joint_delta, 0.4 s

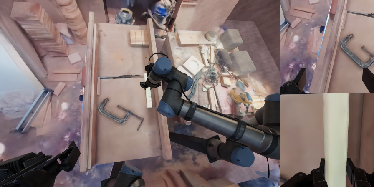R joints -44 -122 -77 -70 90 57, 575 21 148, 0 1 -100, -20 -98 -1, 35. L joints -44 -54 -111 -84 71 40, 371 462 427, 47 2 -88, 3 -100 -1, 88. Camera 386 237 839, 23 -21 -95, -28 -95 14

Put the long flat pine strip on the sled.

R529386572539500529465
